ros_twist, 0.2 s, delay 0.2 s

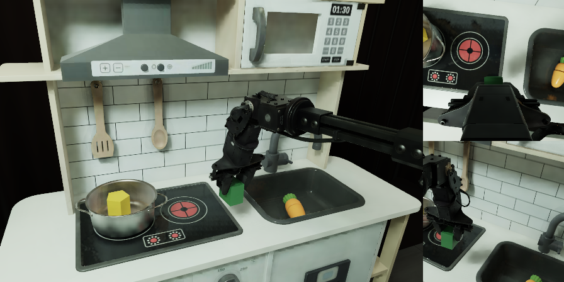R 311 50 86, 31 2 -95, 7 -100 0, 26. Camera -102 290 358, 84 -40 -38, -42 -91 4

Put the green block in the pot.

twist: {linear: {x: 0.003, y: 0.011, z: -0.009}, angular: {x: -0.01, y: 0.04, z: 0.01}}
gripper: {position: 0.000}
